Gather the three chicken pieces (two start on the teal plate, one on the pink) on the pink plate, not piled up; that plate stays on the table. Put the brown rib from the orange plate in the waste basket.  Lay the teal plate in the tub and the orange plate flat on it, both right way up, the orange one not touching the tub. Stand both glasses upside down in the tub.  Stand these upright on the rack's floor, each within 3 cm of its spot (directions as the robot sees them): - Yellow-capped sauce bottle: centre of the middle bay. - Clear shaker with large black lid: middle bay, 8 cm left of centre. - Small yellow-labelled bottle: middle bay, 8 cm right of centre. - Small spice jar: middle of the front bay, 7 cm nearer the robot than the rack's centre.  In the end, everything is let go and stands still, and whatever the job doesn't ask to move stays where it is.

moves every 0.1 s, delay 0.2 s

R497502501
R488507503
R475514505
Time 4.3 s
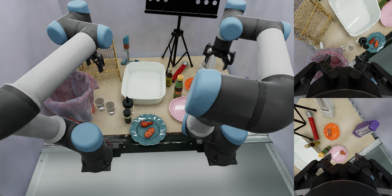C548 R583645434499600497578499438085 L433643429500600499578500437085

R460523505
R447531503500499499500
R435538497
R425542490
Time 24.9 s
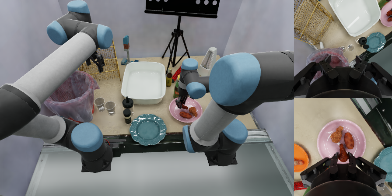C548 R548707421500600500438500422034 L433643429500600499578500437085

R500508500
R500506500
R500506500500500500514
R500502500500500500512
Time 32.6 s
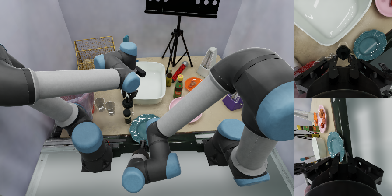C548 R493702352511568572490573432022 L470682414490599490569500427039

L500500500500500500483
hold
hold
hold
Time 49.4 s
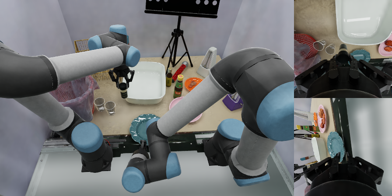C548 R493702352511568572490573432022 L462667434500597474600500501038

L426486597500488500490
L419493585500489500490
L421499568500490500490
L433501549500493500490
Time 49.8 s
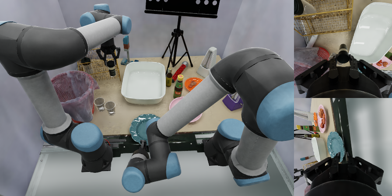C548 R493702352511568572490573432022 L437661470504597475599500517038

L455502528499496500490
L479501511
L495501502
hold
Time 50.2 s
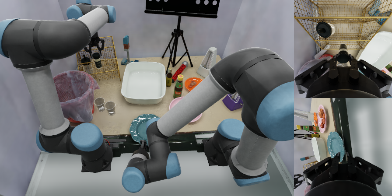C548 R493702352511568572490573432022 L419661483506597475597500523038

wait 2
L500521502
L500559503
L499574501
L499548499
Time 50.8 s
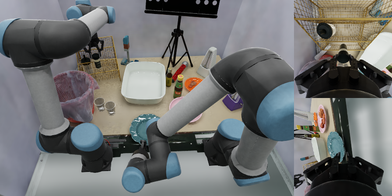C548 R493702352511568572490573432022 L419669484506597475597500523038

L499514499
hold
hold
hold
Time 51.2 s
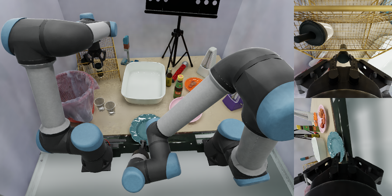C548 R493702352511568572490573432022 L419681484506597474597500523038

L500504500
L500508501
L500507501500500500517
L500504500500500500517
L500501499500500500517
L500501500500500500513
hold
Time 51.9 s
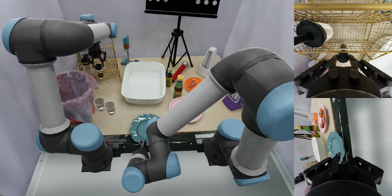C548 R493702352511568572490573432022 L419683484506597474597500523054

hold
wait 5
L501484500
L503468499501501500500
L514460499503505500500
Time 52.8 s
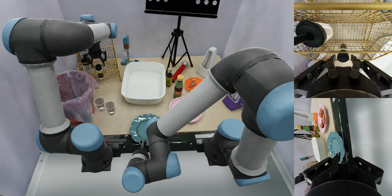C548 R493702352511568572490573432022 L419682484506596474597500523055

L526463498504510499500
L522477499503508499500
L510488500502504500500
L501497501
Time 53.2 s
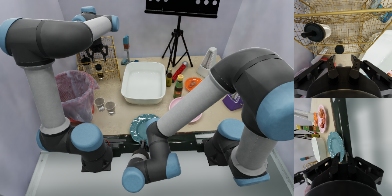C548 R493702352511568572490573432022 L425670483504597477599499515055

L501498500
L502498500
L502498500
L501498500
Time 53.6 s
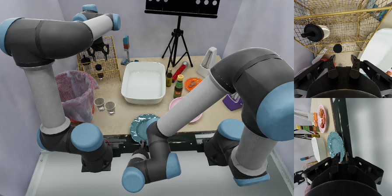C548 R493702352511568572490573432022 L425669483504597478599499515055

hold
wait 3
L508500502500502500500
L530501509502505500500
L561502516504511501500
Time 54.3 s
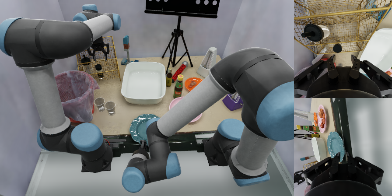C548 R493702352511568572490573432022 L426669483504597478599499514055

L592503520506516501500
L618504517507520501500
L636504509508522500500
L646504496508523499500
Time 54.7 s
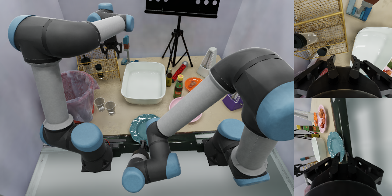C548 R493702352511568572490573432022 L456669489500599484600500496055

L646504483508522499500
L637504472507521498500
L618504466507518498500
L592503467505515498500
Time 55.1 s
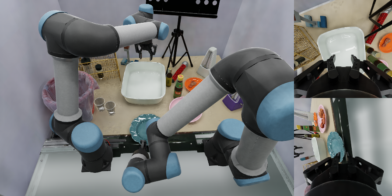C548 R493702352511568572490573432022 L509670484498600495595500468055

L558503477503509499500
L525503490501504500500
L506503499
L500503501
